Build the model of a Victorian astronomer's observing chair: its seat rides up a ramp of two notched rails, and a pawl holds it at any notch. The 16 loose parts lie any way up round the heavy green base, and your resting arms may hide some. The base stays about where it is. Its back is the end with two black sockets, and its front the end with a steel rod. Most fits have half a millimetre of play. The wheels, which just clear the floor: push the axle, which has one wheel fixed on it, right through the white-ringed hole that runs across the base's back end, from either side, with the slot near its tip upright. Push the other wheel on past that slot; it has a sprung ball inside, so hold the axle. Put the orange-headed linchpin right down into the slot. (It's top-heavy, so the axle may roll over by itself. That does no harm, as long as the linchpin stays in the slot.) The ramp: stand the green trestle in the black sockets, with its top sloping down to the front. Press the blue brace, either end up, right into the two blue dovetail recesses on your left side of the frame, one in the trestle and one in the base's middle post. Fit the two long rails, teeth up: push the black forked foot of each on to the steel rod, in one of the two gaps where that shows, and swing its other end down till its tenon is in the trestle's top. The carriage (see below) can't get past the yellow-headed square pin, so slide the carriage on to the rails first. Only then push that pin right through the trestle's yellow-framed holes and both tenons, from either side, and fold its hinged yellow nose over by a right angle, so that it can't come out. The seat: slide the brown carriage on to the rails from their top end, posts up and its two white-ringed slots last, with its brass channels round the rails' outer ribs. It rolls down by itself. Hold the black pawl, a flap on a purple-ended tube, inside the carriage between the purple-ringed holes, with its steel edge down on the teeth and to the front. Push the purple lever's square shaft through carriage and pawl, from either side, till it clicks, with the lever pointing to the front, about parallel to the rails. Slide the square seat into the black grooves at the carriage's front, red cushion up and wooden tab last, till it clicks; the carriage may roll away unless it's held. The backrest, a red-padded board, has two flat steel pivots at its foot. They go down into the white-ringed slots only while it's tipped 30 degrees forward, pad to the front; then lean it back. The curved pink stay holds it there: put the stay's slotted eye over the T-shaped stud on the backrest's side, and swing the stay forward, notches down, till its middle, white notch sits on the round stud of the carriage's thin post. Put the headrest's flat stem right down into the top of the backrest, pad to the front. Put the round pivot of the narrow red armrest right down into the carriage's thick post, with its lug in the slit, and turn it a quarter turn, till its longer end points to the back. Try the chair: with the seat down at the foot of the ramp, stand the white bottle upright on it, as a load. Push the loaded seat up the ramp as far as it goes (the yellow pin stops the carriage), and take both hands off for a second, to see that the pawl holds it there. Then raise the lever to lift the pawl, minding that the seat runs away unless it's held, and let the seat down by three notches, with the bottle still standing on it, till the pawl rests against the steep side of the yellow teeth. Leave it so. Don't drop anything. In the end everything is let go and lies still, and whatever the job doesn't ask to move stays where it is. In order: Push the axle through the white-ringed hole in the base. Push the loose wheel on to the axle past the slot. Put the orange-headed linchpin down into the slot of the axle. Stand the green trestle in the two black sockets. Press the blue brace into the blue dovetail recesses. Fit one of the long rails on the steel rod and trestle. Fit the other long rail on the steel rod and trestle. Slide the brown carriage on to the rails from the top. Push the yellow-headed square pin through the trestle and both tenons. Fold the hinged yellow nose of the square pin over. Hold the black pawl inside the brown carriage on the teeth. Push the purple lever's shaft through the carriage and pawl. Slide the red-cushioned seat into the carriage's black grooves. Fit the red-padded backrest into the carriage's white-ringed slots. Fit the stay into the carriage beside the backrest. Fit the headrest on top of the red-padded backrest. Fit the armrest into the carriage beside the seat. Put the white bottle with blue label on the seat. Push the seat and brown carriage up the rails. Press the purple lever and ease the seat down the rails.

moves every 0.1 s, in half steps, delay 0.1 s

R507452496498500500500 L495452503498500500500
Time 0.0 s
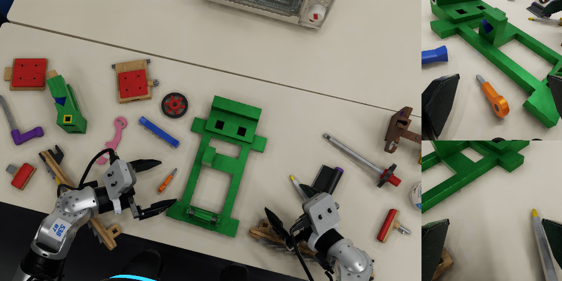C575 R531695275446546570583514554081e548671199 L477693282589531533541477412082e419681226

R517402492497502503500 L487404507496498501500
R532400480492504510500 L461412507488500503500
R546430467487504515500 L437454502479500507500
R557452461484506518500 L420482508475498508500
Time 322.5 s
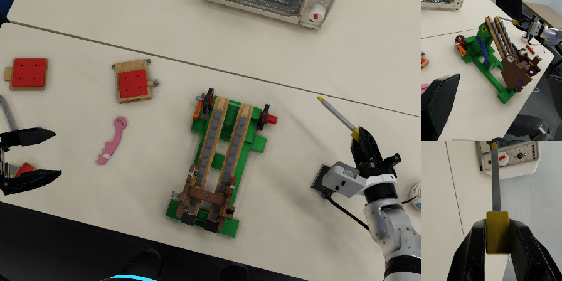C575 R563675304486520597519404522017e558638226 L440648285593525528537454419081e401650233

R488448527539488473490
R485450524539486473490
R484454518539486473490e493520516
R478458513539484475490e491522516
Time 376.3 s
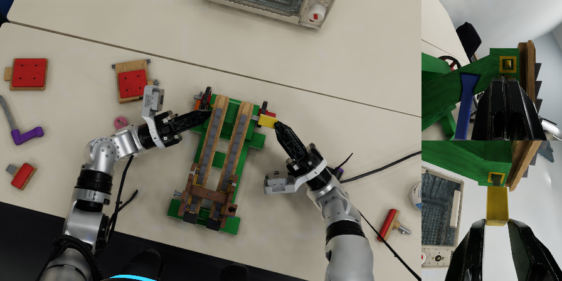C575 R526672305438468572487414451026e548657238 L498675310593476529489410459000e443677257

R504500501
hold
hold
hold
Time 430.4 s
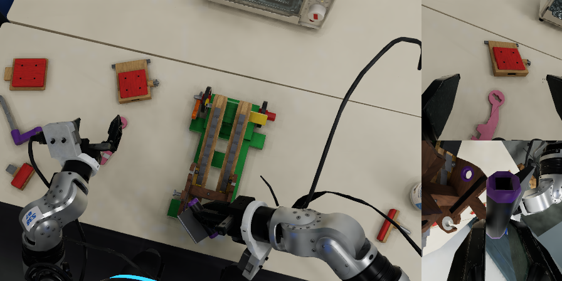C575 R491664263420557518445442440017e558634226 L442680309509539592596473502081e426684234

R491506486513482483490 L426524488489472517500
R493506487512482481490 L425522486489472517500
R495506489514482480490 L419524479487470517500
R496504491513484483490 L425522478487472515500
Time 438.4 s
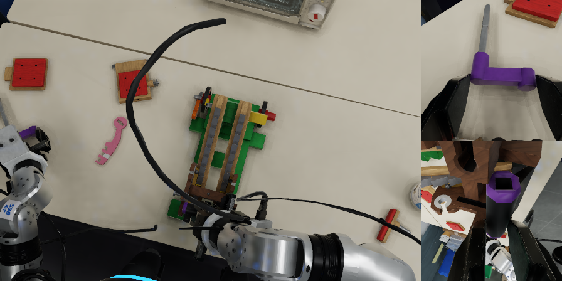C575 R490670265457583535477528407017e549628242 L401694304458554573587502549060e420681231

L506484499
L503500497
L504498499
L504498499
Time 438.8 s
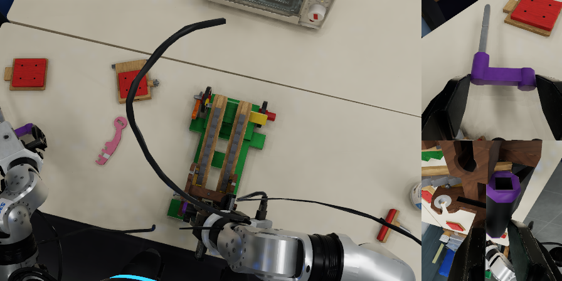C575 R490670265457583535477528407017e549628242 L402692304459555573588502548060e420680232

L504498499
hold
hold
hold
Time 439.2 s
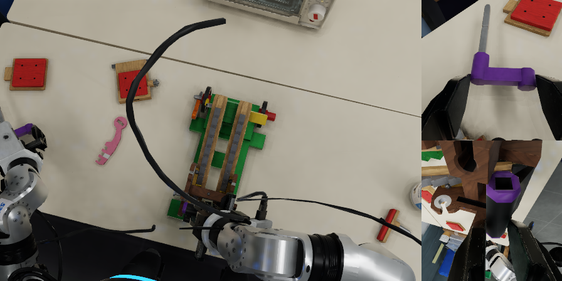C575 R490670265457583535477528407017e549628242 L402692304459555573588502548060e420680232

hold
hold
hold
hold
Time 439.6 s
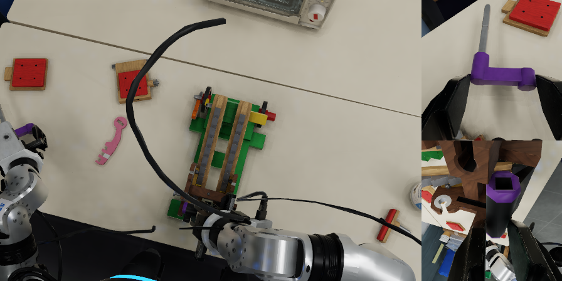C575 R490670265457583535477528407017e549628242 L402692304459555573588502548060e419680232

L505492511508506498490
L509482521514512497490
L511476528518514498490
L509476529518514498490
L516474533522522497490
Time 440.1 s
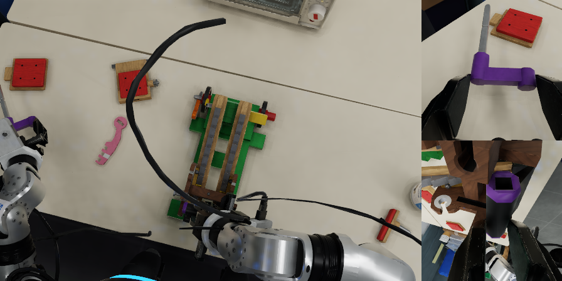C575 R490670265457583535477528407017e549628242 L405688309467548581591494540060e418679232

L522468536526528496490
L528462535526532496490
L532460532526532498490
L534458525527534500490
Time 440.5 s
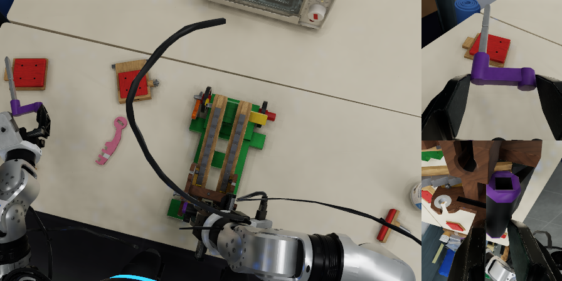C575 R490670265457583535477528407017e549628242 L410681315485535592597486520060e416678232

L535460521527534502490
L536458514526536504490
L540460512524536507490
L540462505522536507490
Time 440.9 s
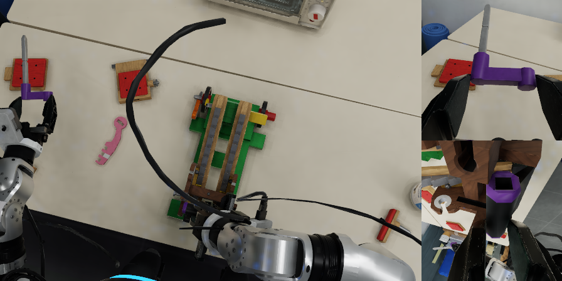C575 R490670265457583535477528407017e549628242 L418674318507520598599486496060e414676231

L541466501523536509490
L541470493521538512490
L542472488519538512490
L544476484517538513490
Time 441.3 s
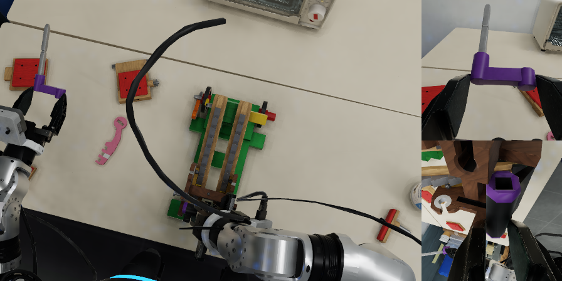C575 R490670265457583535477528407017e549628242 L426668317530509595595493471060e413675230

L543480480518538514490
L542486476516538515490
L541488472516538517490
L540494468514538517490
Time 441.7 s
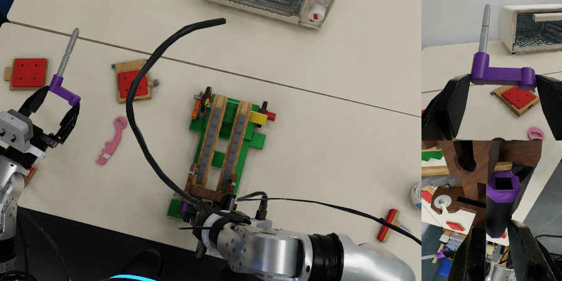C575 R490670265457583535477528407017e549628242 L435664314552503585585504448060e411673229

L539498465512538518490
L536504461511538520490
L534508460509538521490
L531512456509538521490
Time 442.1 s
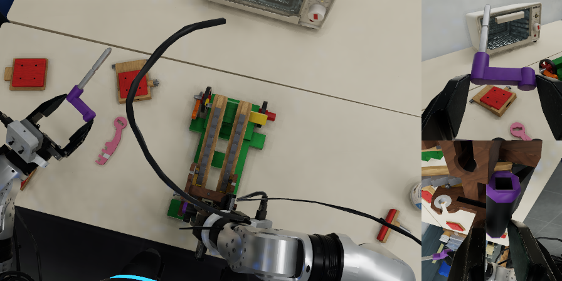C575 R490670265457583535477528407017e549628242 L443664307571504570569516429060e410671229

L529516455507538521490
L524520452505538521490
L522522450505538523490
L517526447505538523490
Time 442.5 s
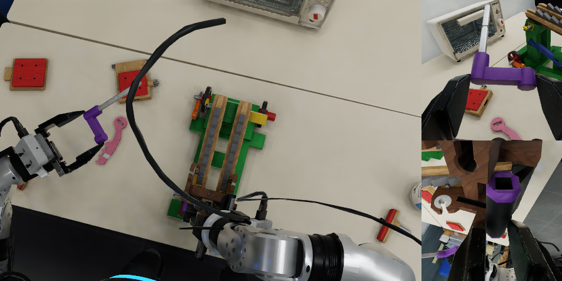C575 R490670265457583535477528407017e549628242 L449667298585511551546527416060e408669228

L512528446503536524490
L509532447501536524490
L506534445501536524490
L500536445499536525490
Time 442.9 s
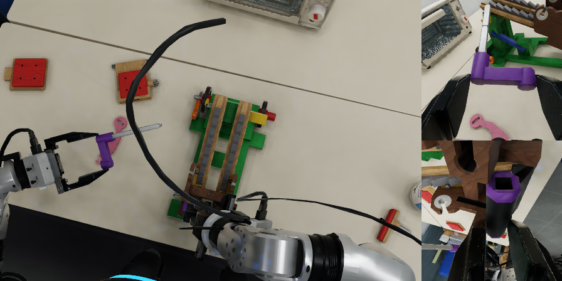C575 R490670265457583535477528407017e549628242 L452671288593523529521534408060e407667228

L497538443499536525490
L496536448497532525490
L496532454497528521490
L497526462498522519490
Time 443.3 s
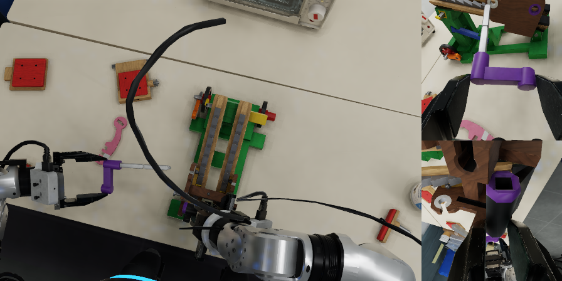C575 R490670265457583535477528407017e549628242 L452677278593537509496534406060e406665228

L503520469499518513490
L506516474498512511490e489476496
L506512480498510509490e487474497
L507508484499506504490
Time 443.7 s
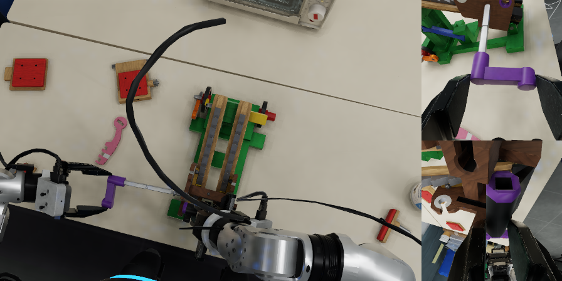C575 R490670265457583535477528407017e549628242 L453681273589545500484532407060e405663227

L508504488500504500490
L505504487498504502490
L506506488499506504490e494482499
L502508491499504504490e492480502
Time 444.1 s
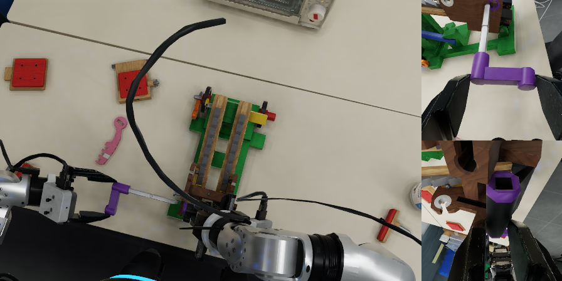C575 R490670265457583535477528407017e549628242 L455681271589546496479532407060e404661227

L501504496
hold
hold
hold
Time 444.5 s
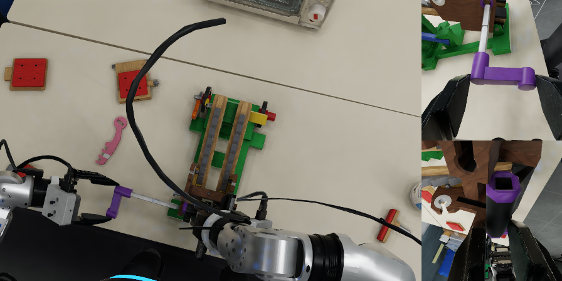C575 R490670265457583535477528407017e549628242 L455682270588547495478532408060e403659227

hold
hold
hold
hold
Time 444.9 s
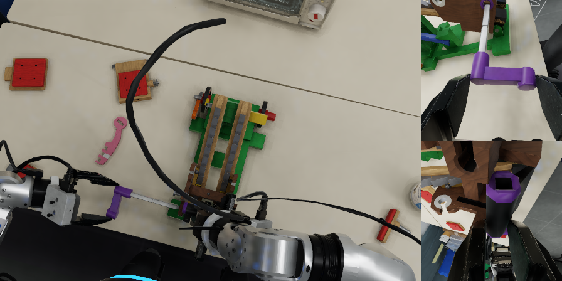C575 R490670265457583535477528407017e549628242 L455682270588547495478531408060e403659227

hold
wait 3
R500498502502504500490
R503498503504506499490
R500504502
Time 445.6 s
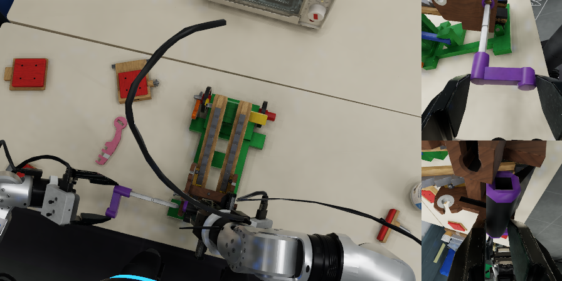C575 R491670266459583538476530408017e549628242 L455682270588547495479531407060e403659227

R500508500
R500512498
R499514496
R499514496
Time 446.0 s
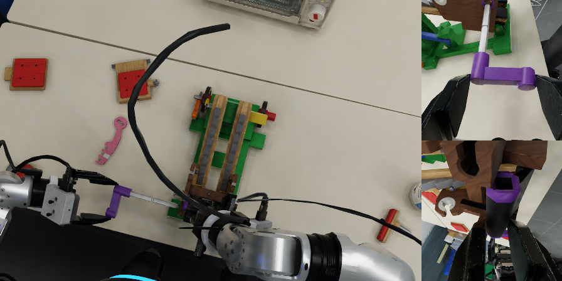C575 R491671266459583538474529408017e549629242 L455682270588547495479531407060e403659227

R500514498
R500516498
R500518498
R500514498
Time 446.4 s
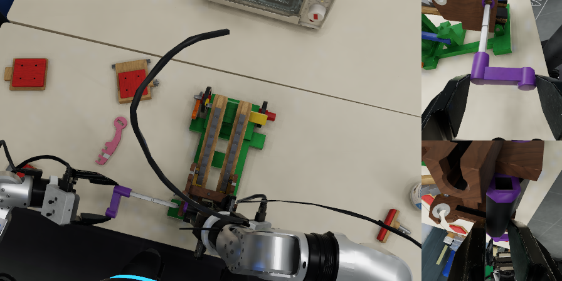C575 R491674266459583538474529408017e549630242 L455682270588547495479531407060e403659227

R500514498
R500516498
R500516498
R500516498
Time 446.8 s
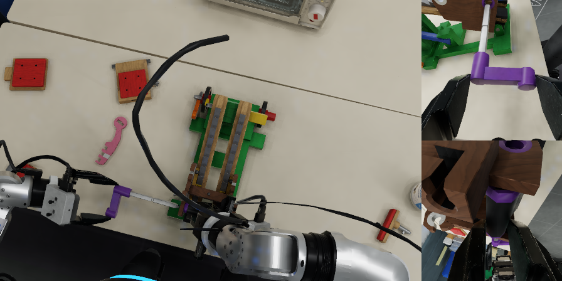C575 R491676266459583538474529408017e549632242 L455682270588547495479531407060e403659227

R500516500
R500518498
R500514498
R500514498
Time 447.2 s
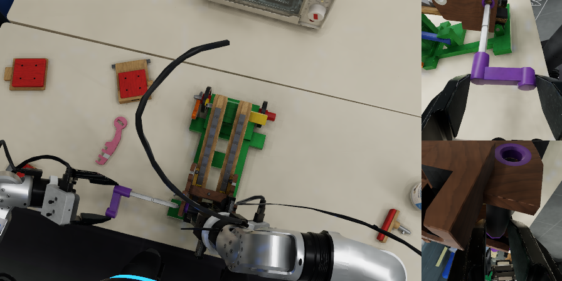C575 R491678266459583538474529408017e549635243 L455682270588547495479531407060e403659227

R500516498
R500516498
R500510498
R500506498
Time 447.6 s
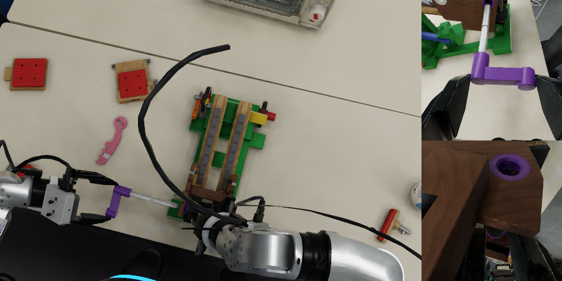C575 R491681266459583538474529408017e549636243 L455682270588547495479531407060e403659227

R499502496
R499502496
R499502496
R499502496
R499502496
R499502496
R499502496
R499502496
R499502496
R499502496
R499502496
R499502496
R499502496
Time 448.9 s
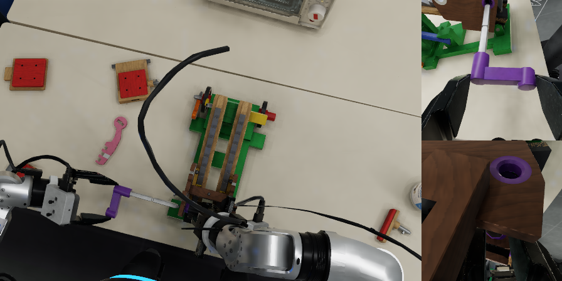C575 R491681266459583538474530408017e549636243 L455682270588547495479531407059e403659227

hold
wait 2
R500500498500498502490
R499502496
hold
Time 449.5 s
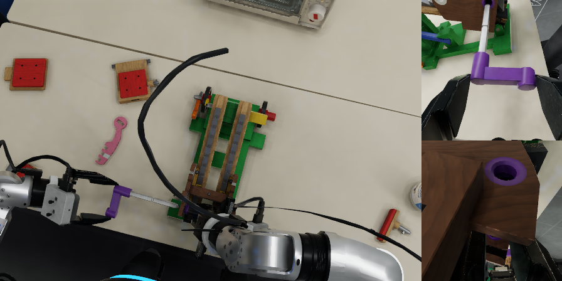C575 R491681266458583538475529408017e549637242 L455682270588547495479531407059e403659227

hold
hold
R500498502
R500498502
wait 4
R501496504
R501496504
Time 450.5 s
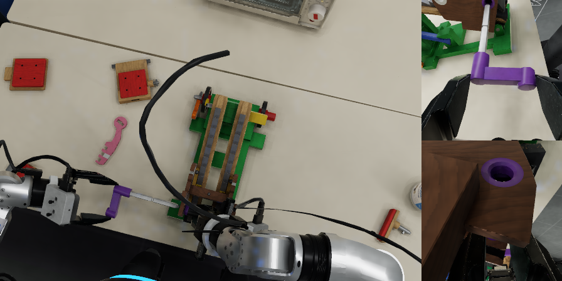C575 R491681265458582538475529408017e549637242 L455682270588547495479531407059e403659227

R501498504
hold
hold
hold
